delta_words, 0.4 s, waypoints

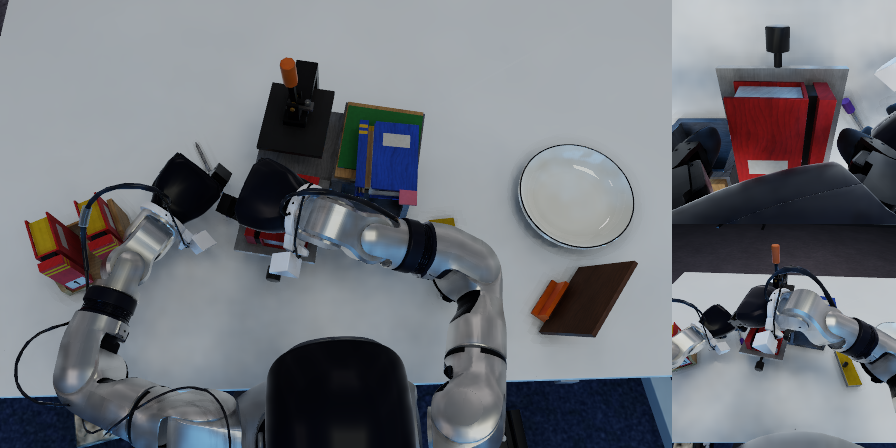R -81 706 276, 2 98 17, -99 -1 16, 91, tips -19 28 129, -22 133 127, -49 43 59. L -217 807 364, -15 87 46, 78 -18 59, 28, tips 7 63 126, 9 100 133, 46 40 57. Camera 849, 0 93 36, 100 0 0

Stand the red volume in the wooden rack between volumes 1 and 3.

R left 2 up 5 away 2 tipaway 2 open 6t500501500i500498500 L left 1 up 1 away 1 tipaway 0 open 5t500502500i500499500
